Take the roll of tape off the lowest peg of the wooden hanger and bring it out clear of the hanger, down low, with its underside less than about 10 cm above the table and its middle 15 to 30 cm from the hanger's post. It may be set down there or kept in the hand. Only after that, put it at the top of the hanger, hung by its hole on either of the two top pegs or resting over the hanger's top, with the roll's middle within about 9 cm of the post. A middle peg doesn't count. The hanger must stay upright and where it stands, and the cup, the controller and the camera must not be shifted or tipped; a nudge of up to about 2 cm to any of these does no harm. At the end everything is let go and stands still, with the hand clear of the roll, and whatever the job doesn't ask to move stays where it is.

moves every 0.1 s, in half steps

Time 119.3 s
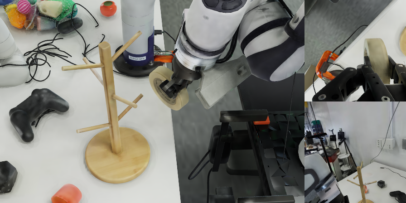C547 R516664413485594531426510433028e594518368

R502484509496500498490
R500482510496500498490
R499482508494502499490
R493480508
R488478504
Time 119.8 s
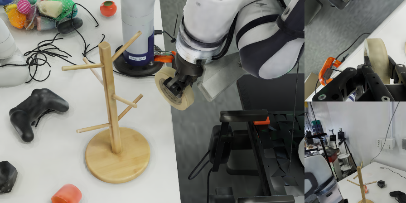C547 R519665415490596526426510433028e594517372

R484476502502500506490
R482474499503500508490
R482472499503500508490
R480472500503500508490
R481472502505502506490
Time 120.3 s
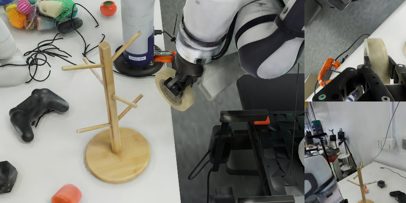C547 R519665415490596525427510433028e595517373

R482472504505502506490
R488476504505502506490
R494482505505502504490
R500490503
R503498500
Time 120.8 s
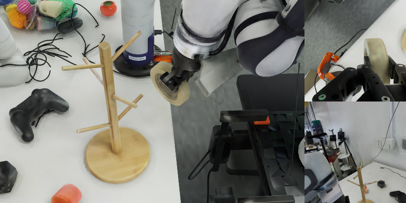C547 R516661416487595528426509433028e597517370

R505504496
R504506495
R504506495
R504506495
R502504496
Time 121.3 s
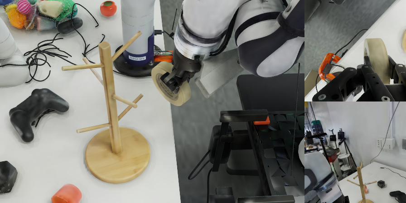C547 R517662415487595528426509434028e597517370

hold
hold
hold
hold
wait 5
R500466503
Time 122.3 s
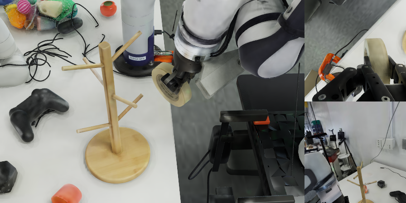C547 R517662415488595528426510434028e599518369

R498430501
R497384500
R495346494
R496326488500494503490
R499320483498494504490
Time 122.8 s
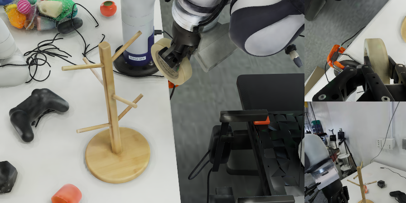C547 R516642417489595530425512436028e616520363

R501324479495494504490
R502330476492494503490
R482358461491494502490
R463382445490492503490
R443428430488492501490
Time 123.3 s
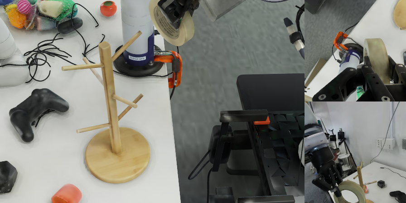C547 R514614415487594533424511436028e634526358

R430464423489492499490
R426490421489494496490
R421506422488498494490
R421516425488498494490
R422524426488498494490
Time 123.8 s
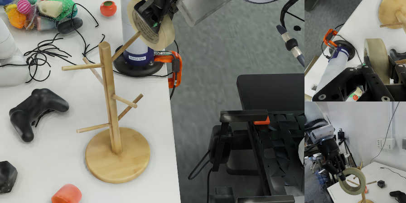C547 R504610405486593533426512434028e628523360

R426530431488498497490
R432534436488498497490
R444530447489498499490
R451530457488498501490
R457530465488498501490
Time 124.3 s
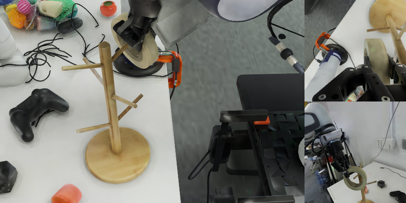C547 R496615397488594531426512434028e618520362

R464528470491498502490
R469524473491498502490
R472522477492498503490
R475522481494498502490
R476522483494498502490
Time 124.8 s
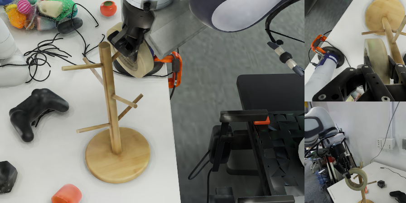C547 R494619395488595530426511434028e615519363

R479524486494498502490
R480522488
R483516491
R484512492
R485508494
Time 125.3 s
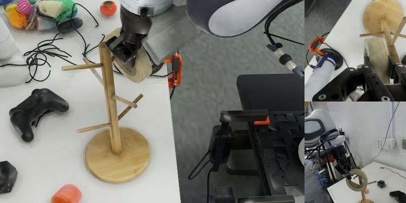C547 R494621394488595529426511434028e613519364

R485508494
R485506494
R488508494
R494506495
R496502495
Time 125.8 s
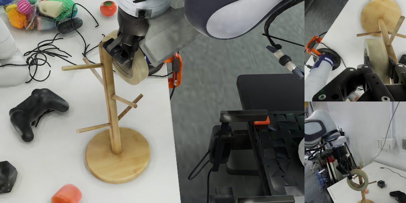C547 R492622394487595528426509433028e612519365

hold
hold
hold
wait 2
R499498498500500500528
R500498500500500500528
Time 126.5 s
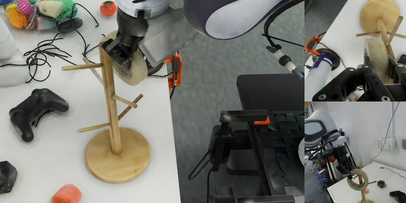C547 R491622393487595528426509433032e612519365

R502500499500500500528
R503500500499500498521
R504502502499500498512
R504502502
R504502502
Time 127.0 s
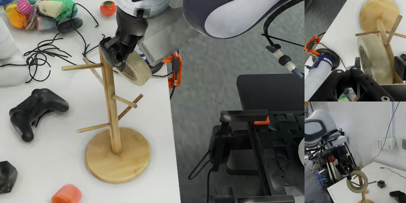C547 R491622393486595527426509434056e612519365

R503502500
R504502499
R503502500
R503502500
R503502500
R503502500
R506484495502500499509
